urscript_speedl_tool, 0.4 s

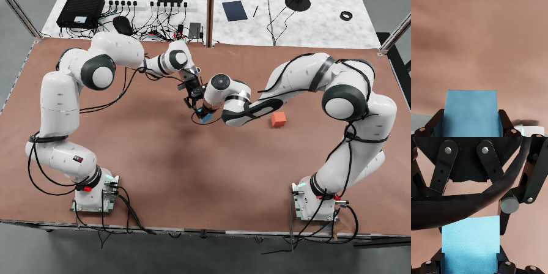R 20 1033 650, -13 97 22, 86 0 51, 54. L 2 1042 681, 37 68 -64, 86 1 51, 63. Camera 1175, 1 89 45, 100 -1 0

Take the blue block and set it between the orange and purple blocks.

speedl(in_tool([-0.003, 0.006, -0.002, 0.00, 0.00, 0.00]), a=5) # right
rq_move(216) # right
speedl(in_tool([0.023, -0.001, -0.065, 0.00, 0.02, 0.00]), a=5) # left
rq_move(0) # left
